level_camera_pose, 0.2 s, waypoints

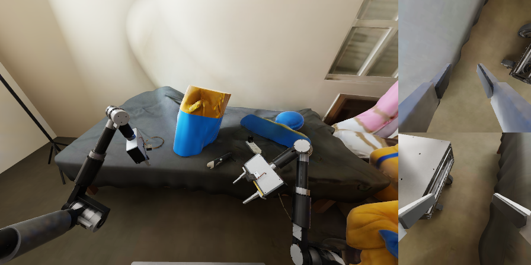R 181 537 323, -66 73 -16, -23 0 97, 82. L -258 519 475, 19 98 8, 37 0 -93, 37. Base. Camera 588, 0 58 81, 100 -1 0
R545634331434573484477500597082 L436630369519598508537500407037 B500500500

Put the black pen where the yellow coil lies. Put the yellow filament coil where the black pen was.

L436630369520598508537500407036 B509496504
